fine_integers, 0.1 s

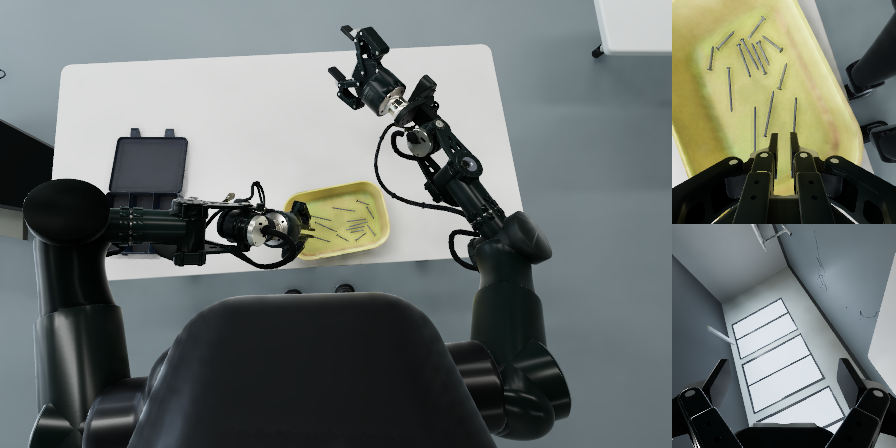R 597 -89 268, 81 58 -11, -35 32 -88, 88. L 259 5 75, 5 -37 -93, -94 31 -18, 13. Camera 135 -49 935, 16 -1 -99, -8 -100 0
59688,-8851,26753,-12777,11148,-3541,8820,25914,508,7460,16800,-23974,5056,1313

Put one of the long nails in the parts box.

59688,-8850,26753,-12777,11148,-3541,8820,25415,450,6754,16696,-23947,4655,1262
